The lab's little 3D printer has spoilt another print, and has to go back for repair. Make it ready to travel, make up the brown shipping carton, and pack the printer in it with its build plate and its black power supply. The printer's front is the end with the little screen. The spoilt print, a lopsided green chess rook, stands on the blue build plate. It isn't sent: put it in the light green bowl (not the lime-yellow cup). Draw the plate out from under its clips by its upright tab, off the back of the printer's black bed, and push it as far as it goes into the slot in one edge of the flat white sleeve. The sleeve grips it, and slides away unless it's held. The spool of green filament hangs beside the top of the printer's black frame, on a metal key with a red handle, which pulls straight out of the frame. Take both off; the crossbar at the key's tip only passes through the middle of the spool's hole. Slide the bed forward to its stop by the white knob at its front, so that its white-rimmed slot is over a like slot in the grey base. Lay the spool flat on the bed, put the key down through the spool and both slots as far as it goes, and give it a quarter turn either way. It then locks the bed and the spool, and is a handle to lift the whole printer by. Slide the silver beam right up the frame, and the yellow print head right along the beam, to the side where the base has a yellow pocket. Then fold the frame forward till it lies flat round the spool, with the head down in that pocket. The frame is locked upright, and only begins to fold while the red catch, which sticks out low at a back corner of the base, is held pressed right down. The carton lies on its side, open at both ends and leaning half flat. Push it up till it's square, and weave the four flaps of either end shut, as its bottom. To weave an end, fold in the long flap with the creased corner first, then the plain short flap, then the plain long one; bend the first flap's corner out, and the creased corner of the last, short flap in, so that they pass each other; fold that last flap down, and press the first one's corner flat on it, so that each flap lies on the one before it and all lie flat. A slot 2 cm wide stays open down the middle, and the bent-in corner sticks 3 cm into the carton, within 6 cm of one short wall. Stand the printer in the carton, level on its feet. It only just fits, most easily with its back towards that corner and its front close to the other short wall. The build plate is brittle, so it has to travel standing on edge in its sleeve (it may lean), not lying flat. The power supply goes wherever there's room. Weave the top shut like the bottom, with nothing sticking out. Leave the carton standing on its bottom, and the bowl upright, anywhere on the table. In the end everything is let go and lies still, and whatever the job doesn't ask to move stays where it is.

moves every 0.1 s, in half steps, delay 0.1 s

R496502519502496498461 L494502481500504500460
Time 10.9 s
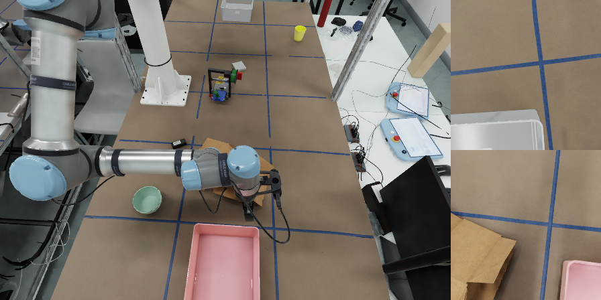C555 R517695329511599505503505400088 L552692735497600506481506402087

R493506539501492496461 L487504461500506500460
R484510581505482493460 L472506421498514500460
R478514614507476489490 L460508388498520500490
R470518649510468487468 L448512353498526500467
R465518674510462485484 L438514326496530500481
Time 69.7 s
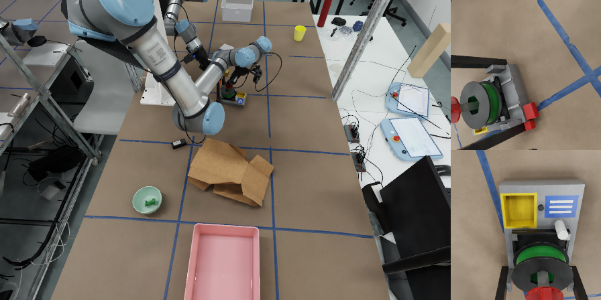C555 R503721515447584513473498404010 L483728542552577462439564546000

R504514500503500508490
R504512500503500506490
R502508500
R502506500
hold
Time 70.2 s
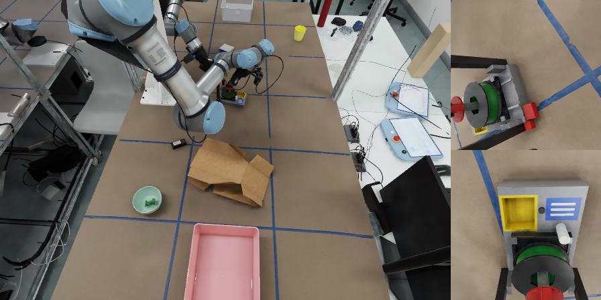C555 R503722515445582514473498404010 L483728542552577462439564546000

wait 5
R500504502500498502490
R500510502500496504490
R500518502500494504490
R500526500500494504490
R500530500
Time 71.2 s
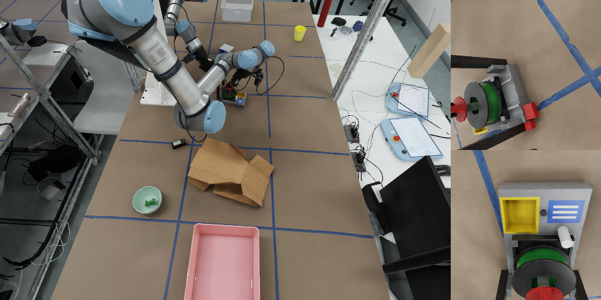C555 R504724515443581514475498403010 L483728542552577462439564546000

R498532500
R496526502
R496518502
R496510502
R496506500
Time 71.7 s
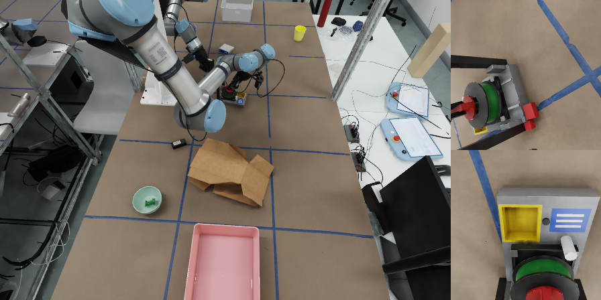C555 R504728515443581513476498403011 L483728542552577462439564546000

R496504500
R496502500
hold
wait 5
R500500500500500500521 L504510485
R502500500500500500521 L507518473
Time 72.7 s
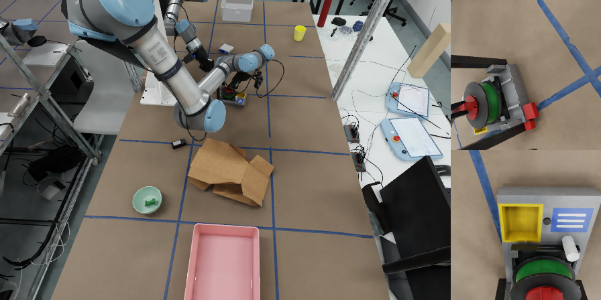C555 R503728516443581513476498403011 L483728542552577462439564546000

R502500500500500500521 L514534446498500500500
R502500500500500500521 L519546423
R514482496500500500516 L525554422
R525466493 L529560428
R552432494499502494479 L530558446
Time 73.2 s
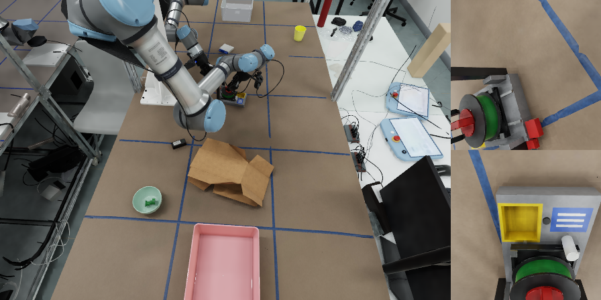C555 R503728515442581512476498403031 L485735534552577462439564546000

R576402497499502490479 L528556462
R589384503498502482470 L519548477
R594374507495500478470 L512542486
R570378514494500468479 L507528493
R547386518491500463491 L505516495
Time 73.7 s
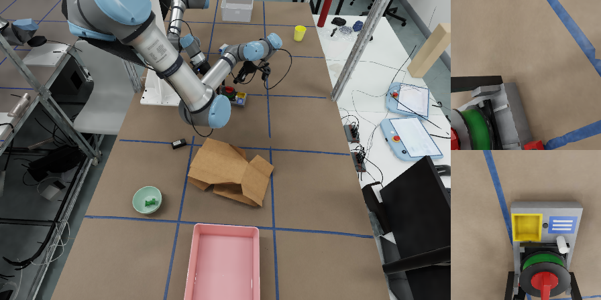C555 R515713515448585512475498403005 L488743529552577462439564546000

R497404525491502461500 L504508498
R457420527491502463500 L502504498
R403434532494502465500
R361444533494502465500
R340452530494502468500
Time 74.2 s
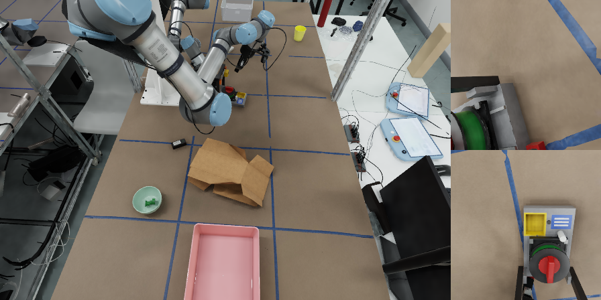C555 R510700519466594508475499403001 L488744529552577462439564546000

R334456528495502472500
R360480521495502478500
R387500516496500482500
R431526509499500488500
R464544502499500492500
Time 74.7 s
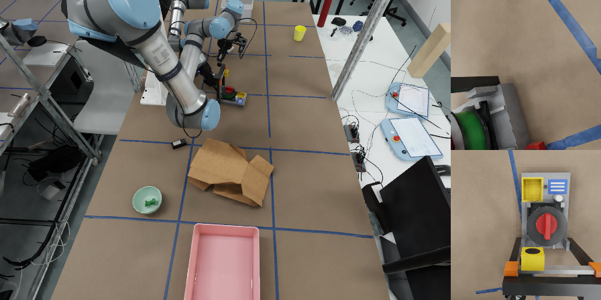C555 R488696523478597505474499403001 L488744529552577462439564546000

R484540502
R496530500
R500518500
R500510500
R500504500
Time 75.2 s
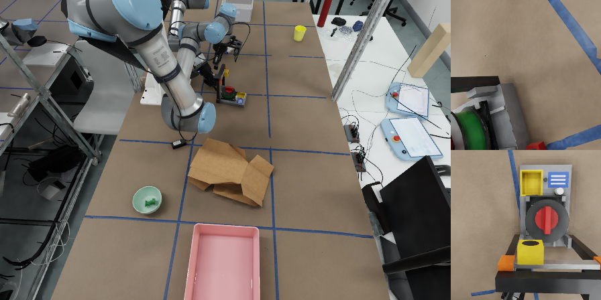C555 R486701523480598505474500403001 L488744529552577462439564546000

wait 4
R513502494
R527504489500498500500
R540504485
R552502482
R558502483
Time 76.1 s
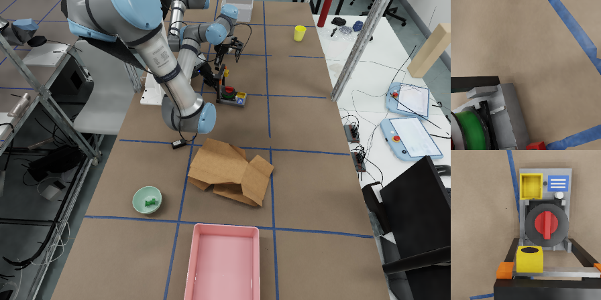C555 R489702522480598505474500403001 L488744529552577462439564546000

R562502482
R574508481
R584514480
R592526479
R598536476
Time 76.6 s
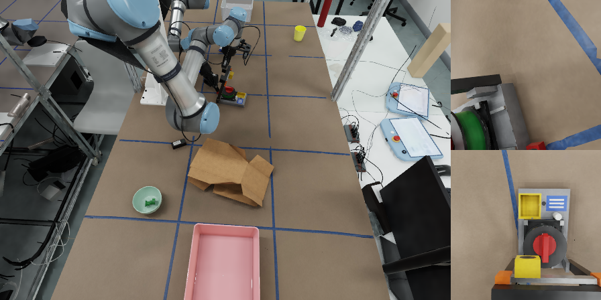C555 R500704519480598505475499403001 L488744529552577462439564546000

R598548476
R596556476
R592566477 L493484505
R586572479 L485470510
R578582482 L476446521
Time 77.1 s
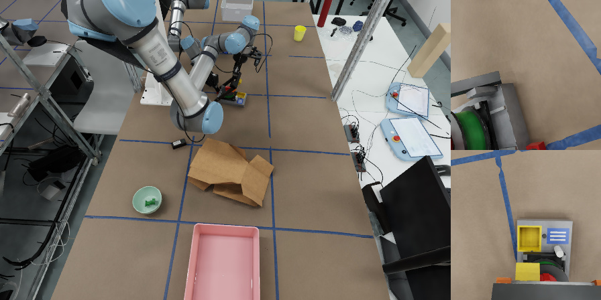C555 R514713515479598505475499403001 L488743529552577462439564546000

R570588483 L469426530
R559594487 L467398546
R551598488 L465376561
R537586491 L466368569
R530574494 L468366570
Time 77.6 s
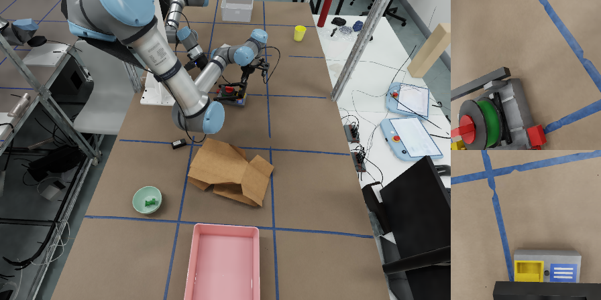C555 R523727513480598505475500403001 L483730536551577462438564546000

R520560498 L475384561
R514548498 L480404551
R508534501 L486434534
R504520501 L493458521
R502510504 L495476511
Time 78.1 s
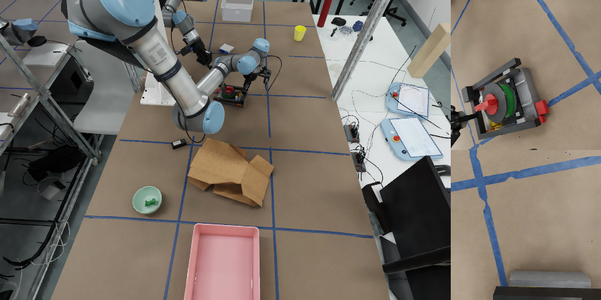C555 R525734512480598505475500403001 L480715543551577462438564546000

R500506500 L499486506
R500500500 L500500500
L500500500
hold
hold
R500478500 L509500491504508501528
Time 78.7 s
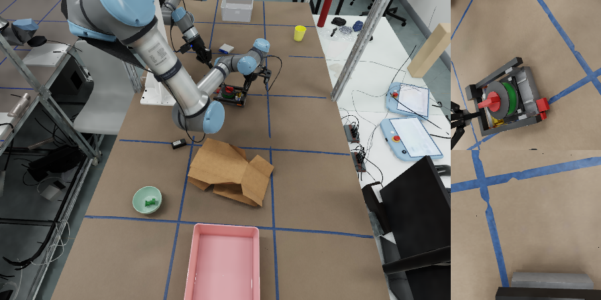C555 R525735512480598505475500403001 L480714544551577462438564546000

R500458500 L516498484510516503528
R499428488500498498515 L534494468521532507535
R498404480502494498515 L549490454529546510535
R491402441501484492540 L565488440538562513525
R482412401501476490540 L576484428544572517511
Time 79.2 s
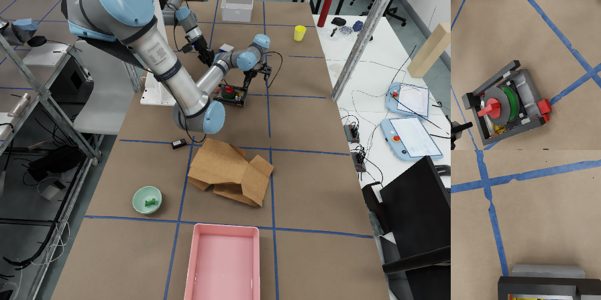C555 R525726511480598505476500403009 L484714540544582463444557560031

R475422364500466486540 L583482423547580518500
R470430338498458482534 L589478419549582518500
R466436325498454480525 L591476418551584520500
R465438317497450478510 L593474418551586520500
R463440313499448478505 L593474418551586520500
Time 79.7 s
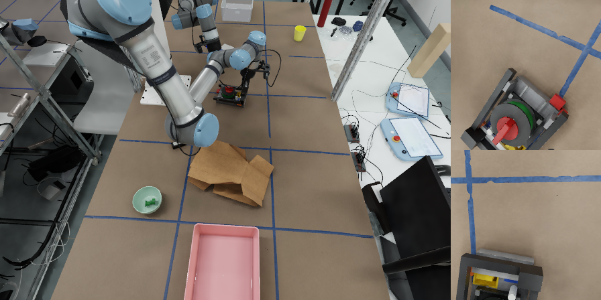C555 R521716489488599501496501400050 L497712528521594472473533590034

R463442313499448478500 L593474418551586520500
R461444313499446476500 L587474423547580520500
R461444315499446476500 L580474428545574519500
R459446316499444474500 L565476442536560516500
R460448318499442474500 L552480451530548512500
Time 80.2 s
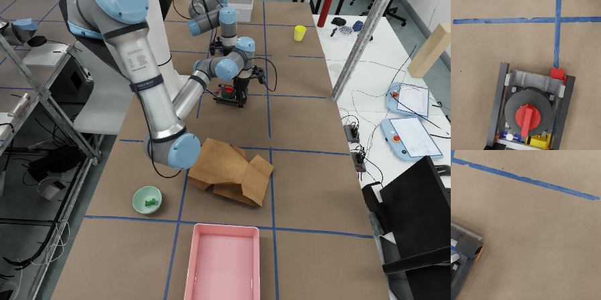C555 R515708461500600499524499403050 L510709517504600492512507599034

R458450320499440474500 L536484467519532508500
R458450322497440474500 L522488479511520505500
R456454324497438474500 L513492488504510503500
R456456324497438472500 L507494493
R455458328499434472500 L503494496
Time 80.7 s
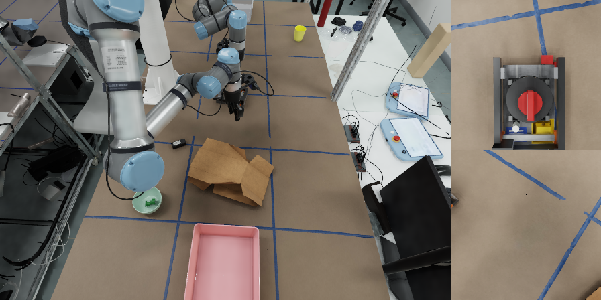C555 R509702433514599500553493415050 L514708513500600500525500597034

R455462330498432470500 L502496498
R454464334498430470500 L502496498
R452468337498430468500
R450472341498426468500
R449476343498424466500
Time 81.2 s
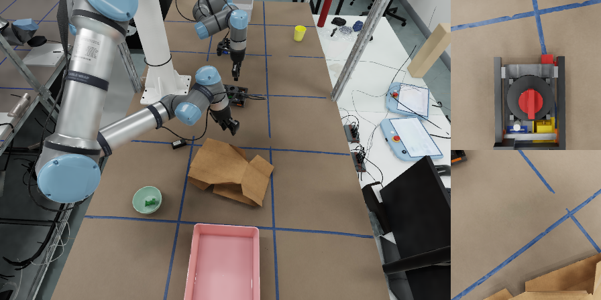C555 R502697408528596507577482439050 L514707513500600500525500597034

R447484347498422466500
R446488352498420464500
R442496358498418464500
R441502364497414462500
R440510374495412460500
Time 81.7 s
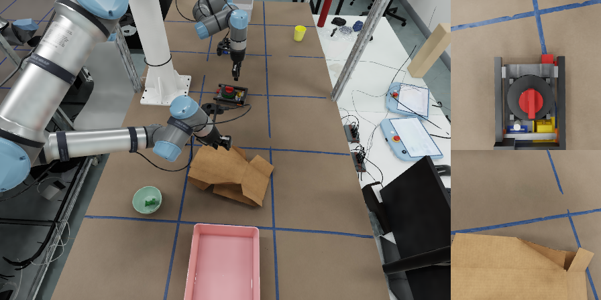C555 R495696385539590521591466475050 L514707513500600500525500597034

R439516383495408460500
R439526395497406458500
R438534407497404458500
R438544423497400456500
R438552437497400456500
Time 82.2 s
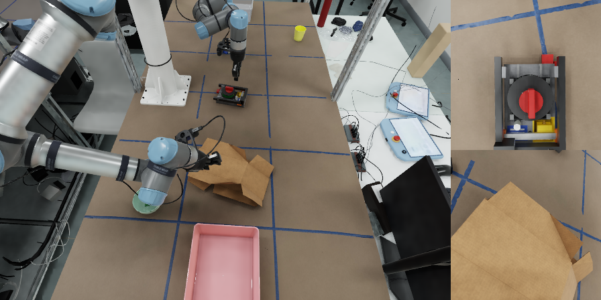C555 R486699369542582540583448519050 L514707513500600500525500597034

R440562453497398456500
R442570467497398456500
R445574482497406458500
R451574494497412462500
R460564503498428468500
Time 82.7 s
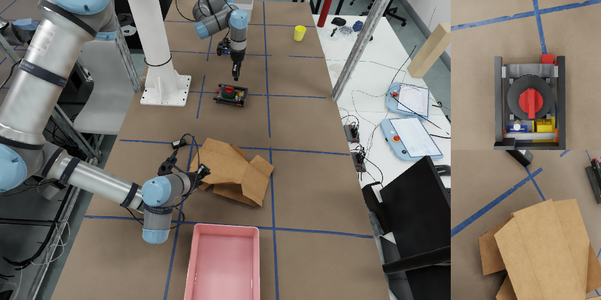C555 R477710363534574558549433556050 L514707513500600500525500597034

R469554508499444474500
R481536508500462484500
R489522505501476490500
R495512505499488494500
R498504502500494496500
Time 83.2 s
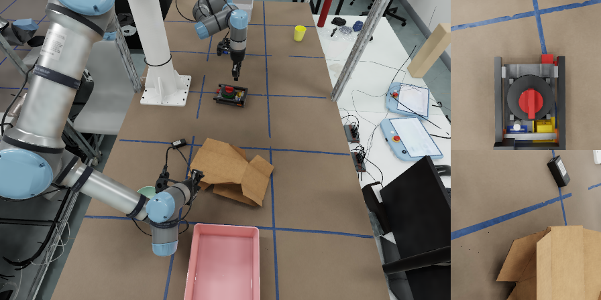C555 R473716364527571565528429565050 L514707513500600500525500597034

hold
hold
hold
hold
R500512518 L488516503
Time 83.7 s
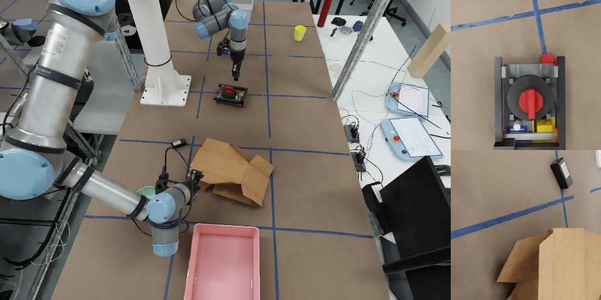C555 R473716364527571566526429566050 L514707513500600500525500597034

R498522534 L479534507
R504538548 L457564513
R509550557 L442588517
R513552555500500502478 L444600517
R514550551500500502478 L450604516
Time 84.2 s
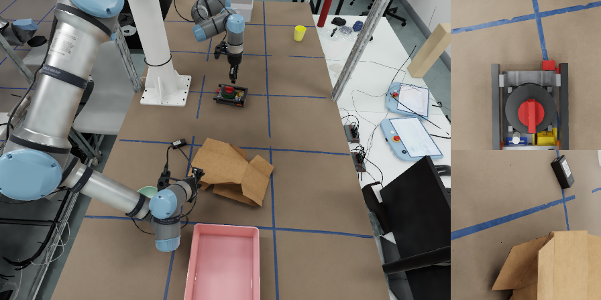C555 R473721370527571565526429566050 L509716515500600500525500597034

R511530539500500502469 L465594512
R509512525500500500469 L479586509
R506494515500500500471 L489562505
R503482510502500500484 L494540503
R503476506500500500483 L498524502502500500466
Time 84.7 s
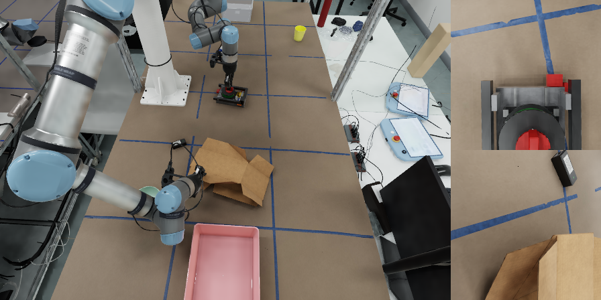C555 R475724375526571566526429566019 L505728516500600500525500597034

R500472504500500500487 L498514502502500500466
R500478504500500502488 L500508502502500500466
R500484502500500500491 L500504500
R500492502500500500494 L500502500500500500475
R500496500 L500500500500500500489
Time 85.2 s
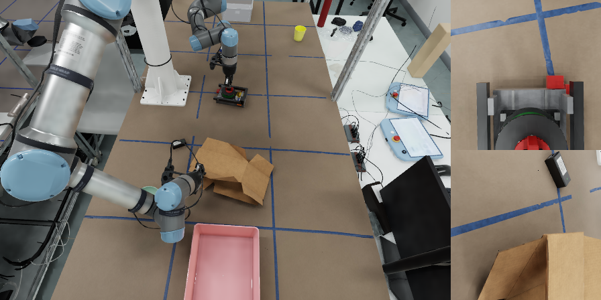C555 R475721375526570566526429566005 L504729516500600501525499597010

L500500500500500500490
L500500500500500500490
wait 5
R500500500500500502490
hold
hold
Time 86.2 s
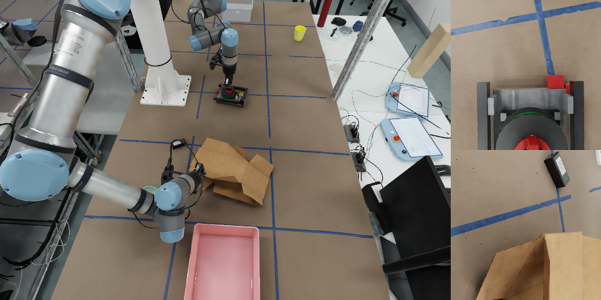C555 R475720375526571566526429566004 L505729516500600500525500597010

hold
hold
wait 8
L500500500500488500490
L500500500500478500490
L500500500500456500490
